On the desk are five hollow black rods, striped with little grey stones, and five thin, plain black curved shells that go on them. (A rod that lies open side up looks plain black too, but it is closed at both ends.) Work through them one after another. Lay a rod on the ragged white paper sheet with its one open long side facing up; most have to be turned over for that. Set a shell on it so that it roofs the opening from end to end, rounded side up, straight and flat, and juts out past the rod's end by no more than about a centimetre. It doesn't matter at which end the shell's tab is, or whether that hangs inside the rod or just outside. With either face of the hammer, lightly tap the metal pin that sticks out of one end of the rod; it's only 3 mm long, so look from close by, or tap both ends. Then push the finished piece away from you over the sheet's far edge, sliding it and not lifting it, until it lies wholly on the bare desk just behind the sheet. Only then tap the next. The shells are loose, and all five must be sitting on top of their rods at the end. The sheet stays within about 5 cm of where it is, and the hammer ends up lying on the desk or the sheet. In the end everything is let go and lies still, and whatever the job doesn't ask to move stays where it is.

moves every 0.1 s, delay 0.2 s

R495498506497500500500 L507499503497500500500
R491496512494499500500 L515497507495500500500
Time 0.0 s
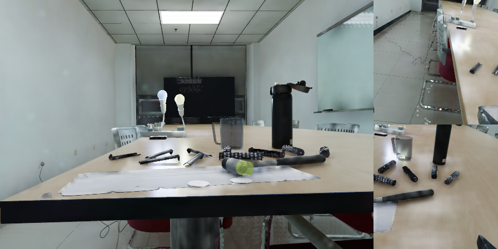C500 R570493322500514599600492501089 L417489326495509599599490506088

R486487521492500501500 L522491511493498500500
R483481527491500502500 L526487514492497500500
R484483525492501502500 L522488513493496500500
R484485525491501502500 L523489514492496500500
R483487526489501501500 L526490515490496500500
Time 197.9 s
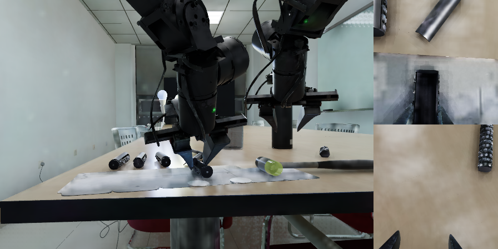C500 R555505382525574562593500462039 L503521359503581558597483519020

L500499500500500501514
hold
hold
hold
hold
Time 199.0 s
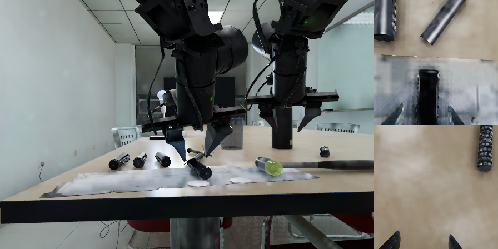C500 R555505382525574562593500462039 L500513357502581559597485517035

R492500499 L473494484503508503500
R490500499 L472490484504509503500
R481501499 L474488486505509501500
R474500498 L472491483505510502500
R469501497 L472492482504510502500
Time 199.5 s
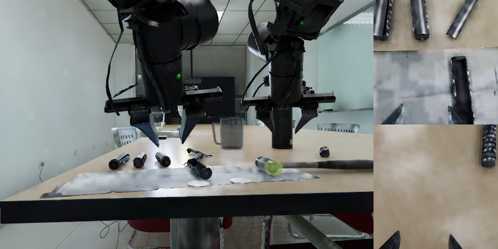C500 R553506381526575561592499462039 L490509350505579562599489507035

R467501497 L473491483504511502500
R465501497 L473492482504511502500
R464501496 L473493482504511502500
R464502495 L474493482504511502500
R464502495 L474493482505511502500
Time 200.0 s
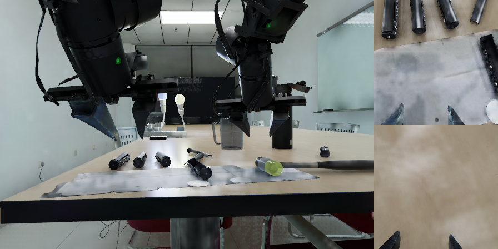C500 R535508380525575562593499463039 L473505340510575566599494491035

R465502495 L476494483504510502500
R465501495 L482496487503508502500
R465501496 L488497491502507501500
R466502495 L490499492501506501500
R470502495 L496499495500504500500
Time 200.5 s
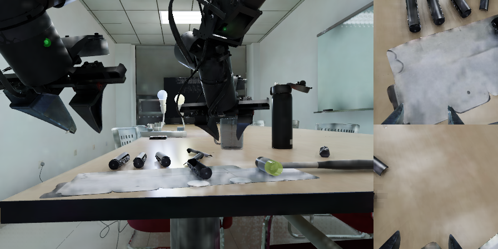C500 R520509379526574562593499463039 L462503334515571568598498480035

R475501496 L500501497
R480500497 L502502498
R484500497 L502501499
R487499498
R492498499
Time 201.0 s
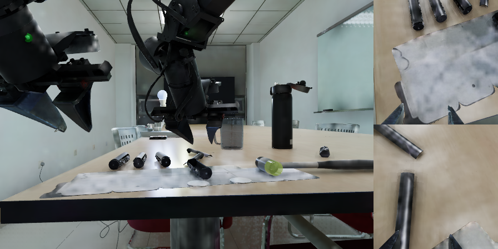C500 R506511377526574562593499462039 L460502332517571568597500477035

R493498499 L502501499
R493498499 L502501499
R492499498
R492499498
R492499499
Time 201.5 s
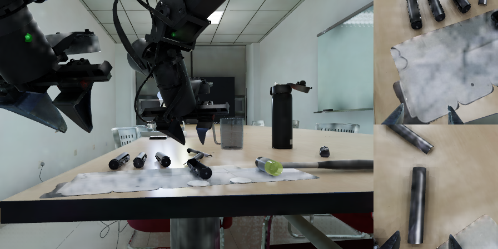C500 R502512377526574562593499462039 L460503332518571568597499476035

R494498499
R497498499
R499498499
R500498500
R500497500
